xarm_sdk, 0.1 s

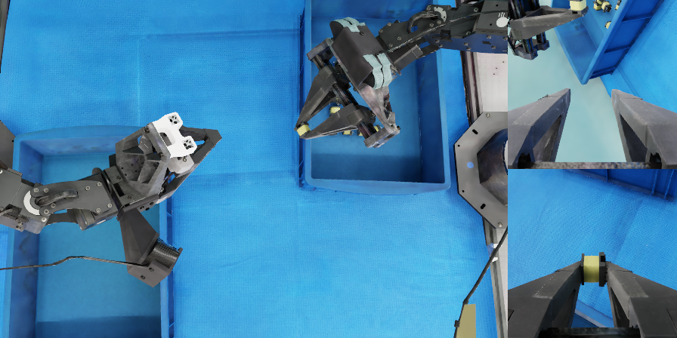R 26 -89 189, -45 70 -56, 87 48 -10, 15. L -16 46 244, 44 -74 -50, -27 43 -86, 30. Camera -163 9 802, 21 -4 -98, 0 -100 4
right.set_servo_cartesian([25.9, -89.2, 189.1, -170.0, -55.3, 110.5])
right.set_gripper_position(208)
left.set_servo_cartesian([-16.1, 45.9, 243.5, -120.2, -0.6, -149.0])
left.set_gripper_position(417)

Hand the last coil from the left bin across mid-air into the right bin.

right.set_servo_cartesian([33.4, -122.7, 159.8, -168.4, -46.7, 107.9])
right.set_gripper_position(0)
left.set_servo_cartesian([-22.2, 56.7, 244.6, -120.4, 0.1, -149.7])
left.set_gripper_position(428)
